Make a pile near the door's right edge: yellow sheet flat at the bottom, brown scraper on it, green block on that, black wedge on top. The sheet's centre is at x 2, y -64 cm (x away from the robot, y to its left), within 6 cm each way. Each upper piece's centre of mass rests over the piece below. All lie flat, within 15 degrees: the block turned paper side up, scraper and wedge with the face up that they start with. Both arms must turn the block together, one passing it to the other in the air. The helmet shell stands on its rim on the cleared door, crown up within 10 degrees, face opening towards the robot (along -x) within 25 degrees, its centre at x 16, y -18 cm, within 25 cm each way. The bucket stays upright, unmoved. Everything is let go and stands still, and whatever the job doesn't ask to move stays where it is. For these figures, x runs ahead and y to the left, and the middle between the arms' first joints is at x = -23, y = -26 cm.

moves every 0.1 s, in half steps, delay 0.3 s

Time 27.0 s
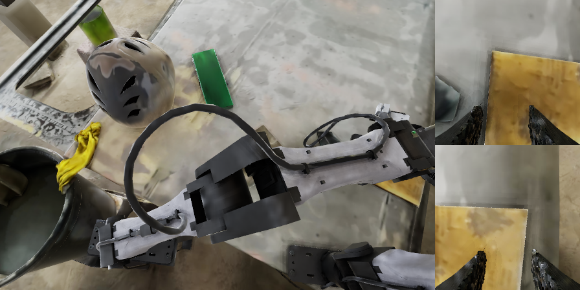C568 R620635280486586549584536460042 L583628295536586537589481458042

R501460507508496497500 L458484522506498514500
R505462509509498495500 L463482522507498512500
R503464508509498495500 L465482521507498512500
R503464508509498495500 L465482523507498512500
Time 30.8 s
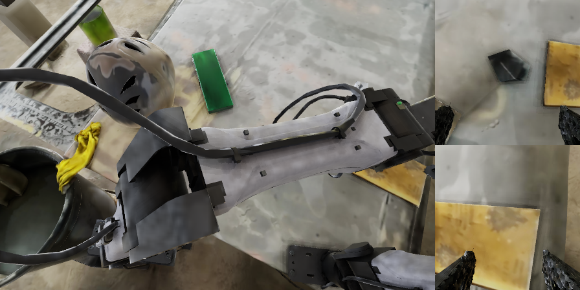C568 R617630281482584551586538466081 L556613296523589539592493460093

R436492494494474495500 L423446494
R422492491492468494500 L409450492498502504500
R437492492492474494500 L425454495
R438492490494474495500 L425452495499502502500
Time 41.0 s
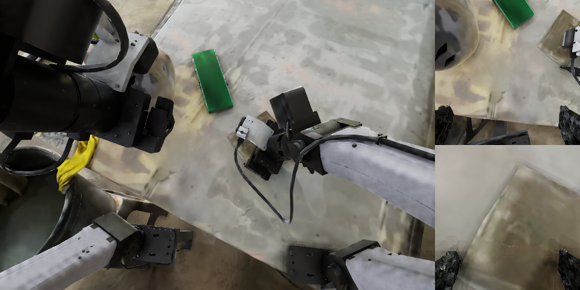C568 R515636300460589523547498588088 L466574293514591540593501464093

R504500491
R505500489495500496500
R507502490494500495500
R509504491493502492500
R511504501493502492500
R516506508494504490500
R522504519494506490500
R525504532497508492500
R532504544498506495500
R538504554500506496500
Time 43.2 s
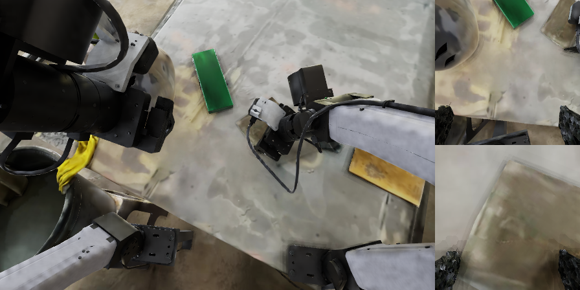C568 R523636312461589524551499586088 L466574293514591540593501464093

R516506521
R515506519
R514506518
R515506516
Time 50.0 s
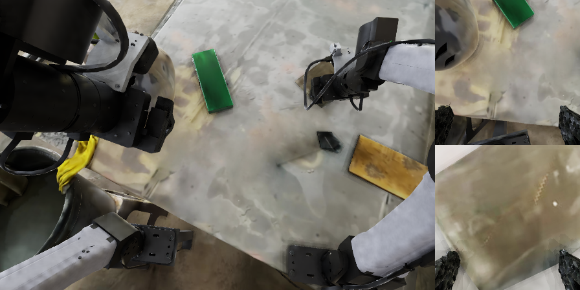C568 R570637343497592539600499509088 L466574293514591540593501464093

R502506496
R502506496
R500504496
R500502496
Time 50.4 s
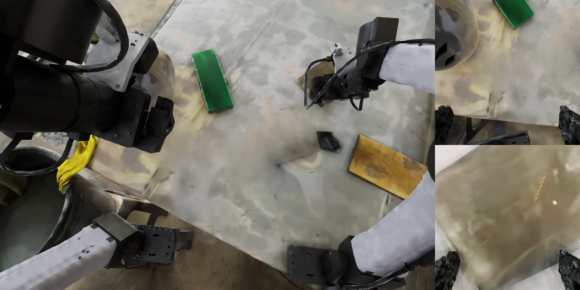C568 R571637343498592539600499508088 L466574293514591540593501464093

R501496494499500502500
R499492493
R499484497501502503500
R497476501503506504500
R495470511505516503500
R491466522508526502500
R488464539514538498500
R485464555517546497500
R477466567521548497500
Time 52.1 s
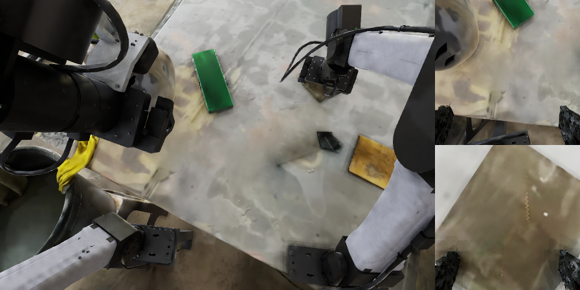C568 R569636354523589539590496456088 L466574293514591540593501464093

R488506516509504500500
R487510514506500501500
R487514509
R491514500499496502500
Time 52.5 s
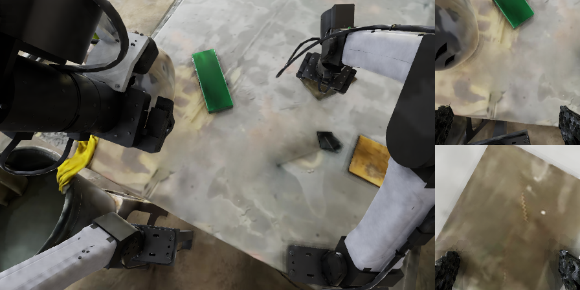C568 R569636356526588540585498448088 L466574293514591540593501464093

R495514493
R504516487495494502500
R510516480492492503500
R520516472489490504500
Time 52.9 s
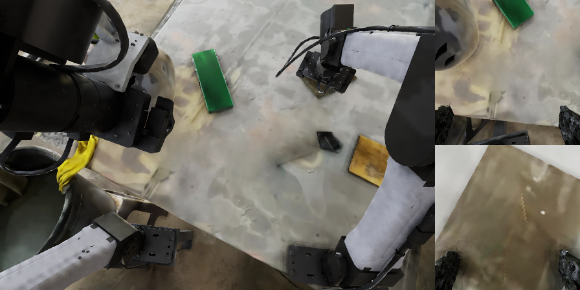C568 R570636357527587541585499448088 L466574293514591540593501464093

R528518465487488505500
R535518455486482506500
R536516448484478506500
R546516436481474507500
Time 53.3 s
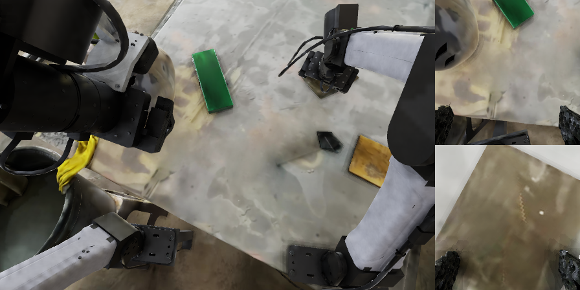C568 R573636357526587541585499448088 L466574293514591540593501464093

R556514429480470506500
R562514426480470506500
R563514424480468506500
R536514435482472505500
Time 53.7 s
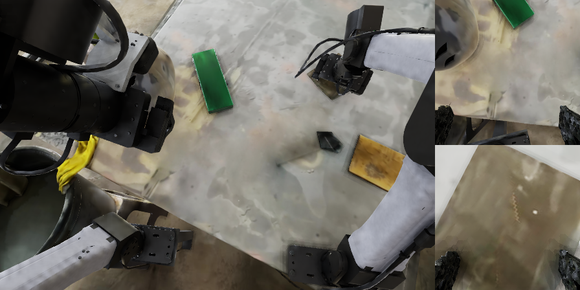C568 R583637354522588541588501452088 L466574293514591540593501464093

R533512436484474506500
R537512436484476506500
R529512441487480505500
R542512436487484505500
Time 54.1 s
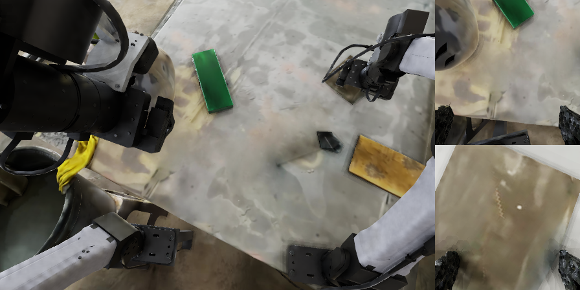C568 R595637349518590541591501459088 L466574293514591540593501464093

R546512438489484504500
R532512447489486504500
R539512446491488505500
R534512452493488505500
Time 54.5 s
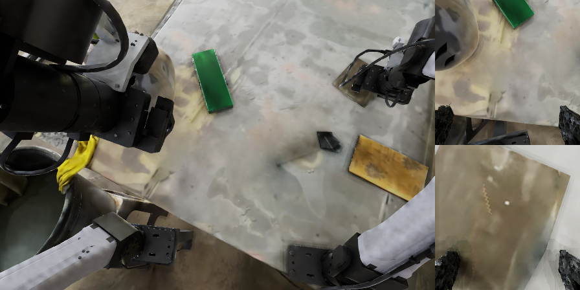C568 R605637344515590540593501462088 L466574293514591540593501464093

R532512457495488506500
R529512463497488505500
R520512472497488505500
R512512479499488506500
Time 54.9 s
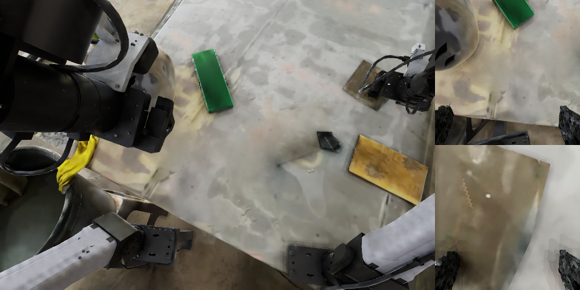C568 R614637338515591540592502462088 L466574293514591540593501464093

R507510486499488506500
R506510487500490504500
R505510489498490504500
R505510489498490504500
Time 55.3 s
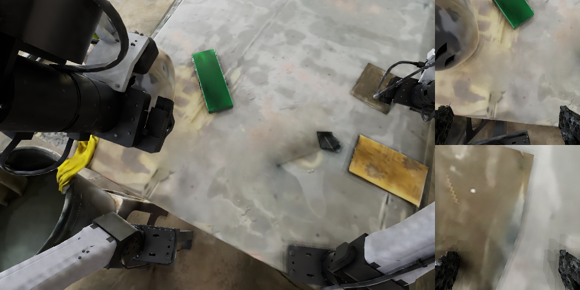C568 R620638335513590541593503463088 L466574293514591540593501464093

R505510489498492504500
R505510489498492504500
R503508490498492504500
R499508493499492502500
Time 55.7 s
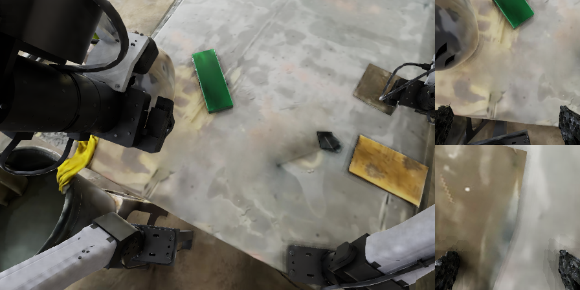C568 R622638334512590542593504463088 L466574293514591540593501464093

R495508493497492501500
R492508494497492501500
R491508496497492501500
R491508496497492501500
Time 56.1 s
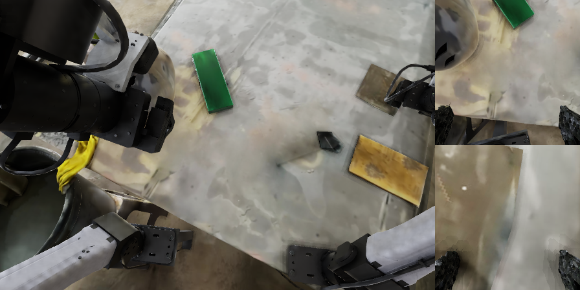C568 R624638333512590542593505463088 L466574293514591540593501464093

R491508496497492501500
R491508496497494501500
R491508496496494503500
R492508494
R492506494
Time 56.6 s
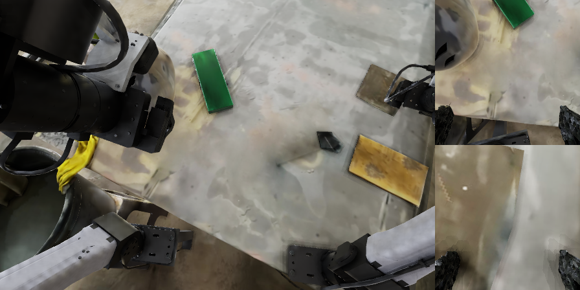C568 R624638333512590542593505465088 L466574293514591540593501464093

R492504494498498504500
R495498493501500507500
R496492494503502508500
R495484497503504508500
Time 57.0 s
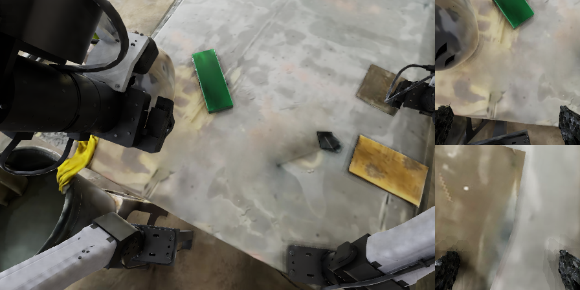C568 R624638333511590542594504466088 L466574293514591540593501464093

R488476506504506506500
R476468522505508503500
R467462537506512501500
R454460553508516497500
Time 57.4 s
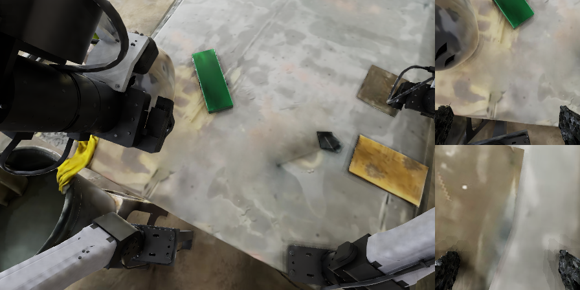C568 R624638332510590542594506466088 L466574293514591540593501464093

R441458572510518494500
R437458581513520491500
R444458580514524489500
R460462570514524489500
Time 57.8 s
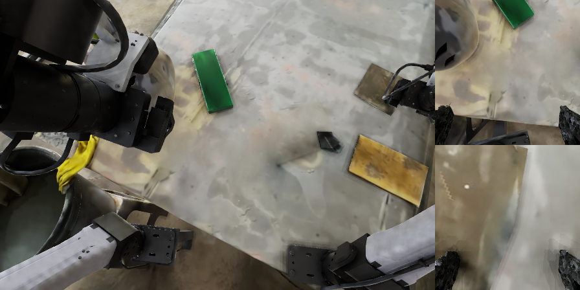C568 R619638336511591540592506461088 L466574293514591540593501464093

R471464564516524490500
R487472554518520491500
R497478547517516493500
R503490539516512494500
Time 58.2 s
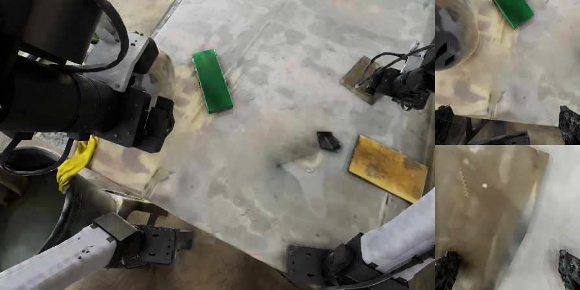C568 R609637343516591538590502456088 L466574293514591540593501464094

R502498532513510495500
R502502528511508496500
R499508521508506497500
R501508516507506499500
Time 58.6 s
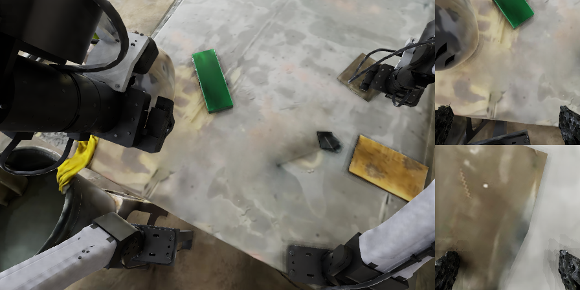C568 R609637345519590539588502452088 L466574293514591540593501464094

R504510511505504498500
R513510502
R520510496
R529512490
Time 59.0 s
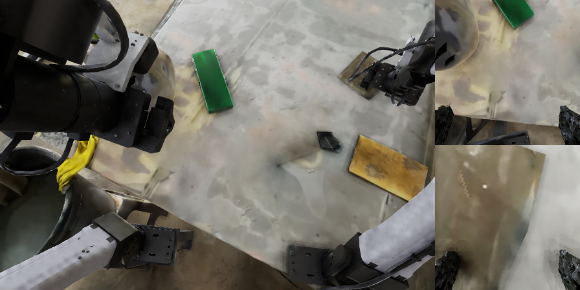C568 R609637346520589541587502451088 L466574293514591540593501464094

R540512481500502500500
R551512471500502500500
R553514468500500500500
R541512475
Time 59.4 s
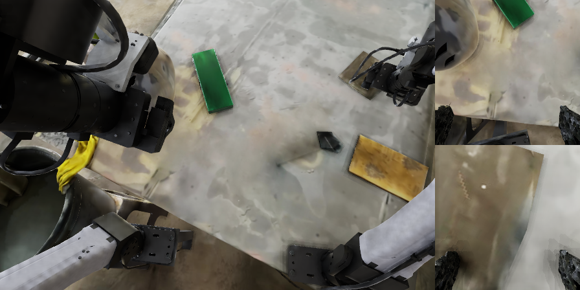C568 R612638345520589542587503451088 L466574293514591540593501464094

R533512478501498503500
R525512481
R525512481499498502500
R526510479
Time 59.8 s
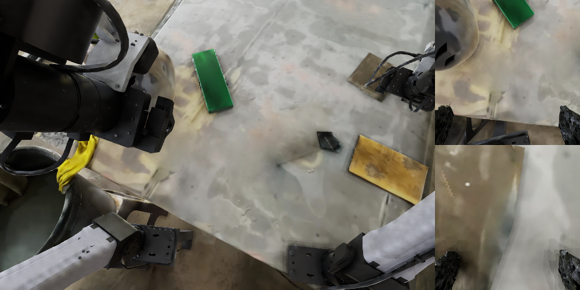C568 R619638342519588543587504451088 L466574293514591540593501464094

R525510481498500499500
R521510484
R520510485498500499500
R520510485
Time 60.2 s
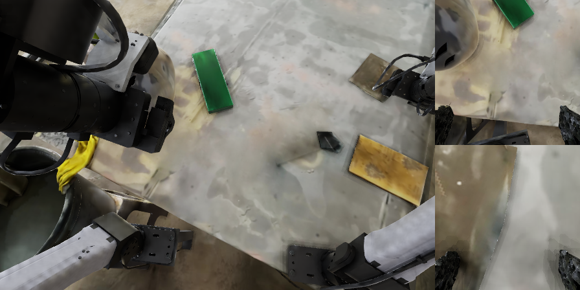C568 R623638340517588544588506453088 L466574293514591540593501464094

R520510485
R517508488
R513508491
R510508494
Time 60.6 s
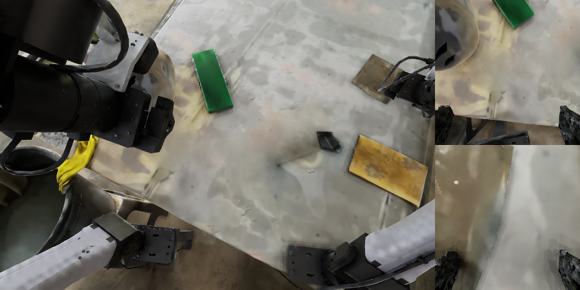C568 R625638339516588545588507454088 L466574293514591540593501464094

R508508493
R508508493
R508508493
R508508493
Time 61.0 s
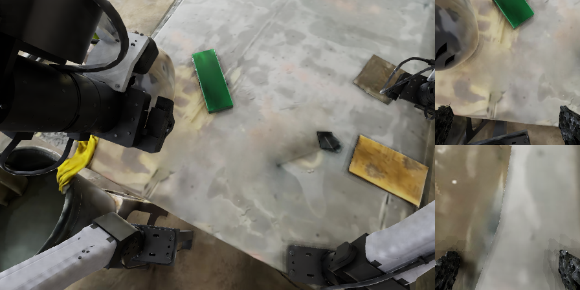C568 R625638338516588545589507454088 L466574293514591540593501464094

R508508493
R508506493498502499500
R507504495
R505496494500502500500
R503490495501502503500
R496482500504502502500
R490472506
R479468521504504500500
R469462536508506497500
R461460554510510494500
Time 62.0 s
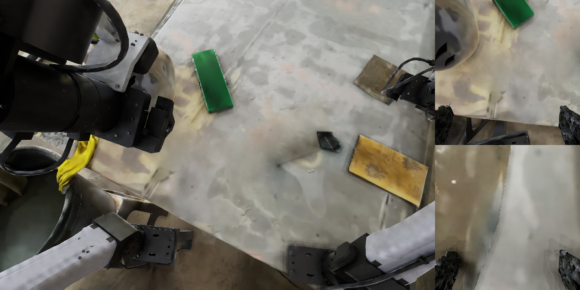C568 R625638338516588545588507454088 L466574293514591540593501464094

R447458572513512491500
R441458587514512489500
R446458589517516488500
R461460586519518487500
R472460582521520488500
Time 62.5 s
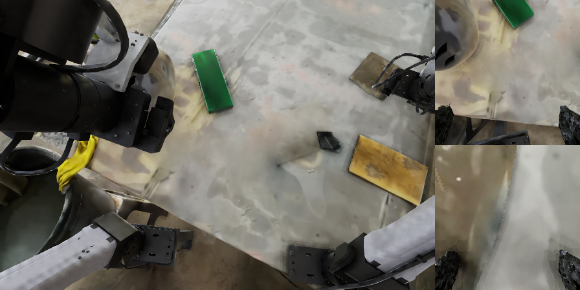C568 R618638343519588543588505452088 L466574293514591540593501464094

R483464572520518490500
R488470565522516491500
R495480551519512493500
R499490539516510494500
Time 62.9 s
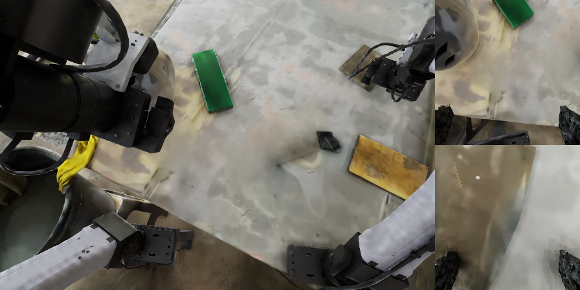C568 R611637352524587543586501449088 L466574293514591540593501464094

R499498530512508497500
R498506523510506498500
R496510518507504499500
R497512512504504500500
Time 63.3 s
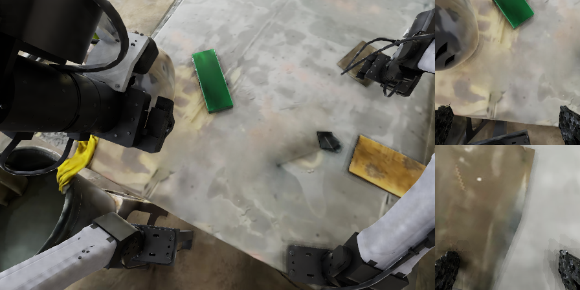C568 R610637355527585545584502446088 L466574293514591540593501464094

R502512505
R507514499
R516514490
R523514484500502500500
